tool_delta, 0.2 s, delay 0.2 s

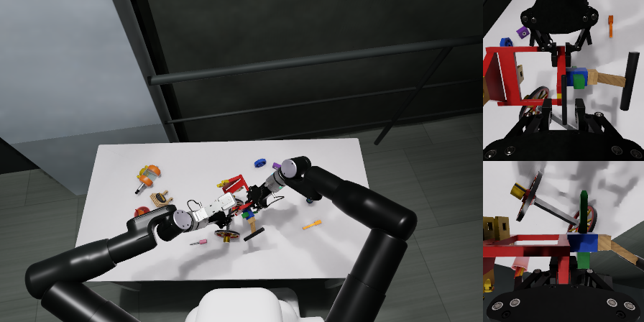R 28 1070 379, -54 82 -19, 46 10 -88, 12. L -46 1032 333, 57 73 38, 44 12 -89, 24. Camera 1277, 0 89 46, 100 0 0

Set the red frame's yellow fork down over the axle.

R500500500500500500488 L499498511502499499501
